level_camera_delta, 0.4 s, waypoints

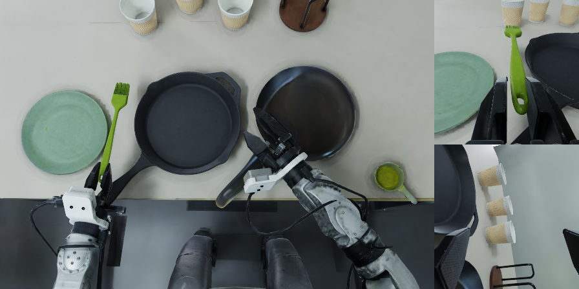R 43 735 190, -64 7 76, 16 -96 22, 82. L -234 768 117, 11 25 96, 99 -1 -11, 13. Camera 865, -3 98 20, 100 3 0

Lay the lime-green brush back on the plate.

R500500500500500500501 L430529465505476501487
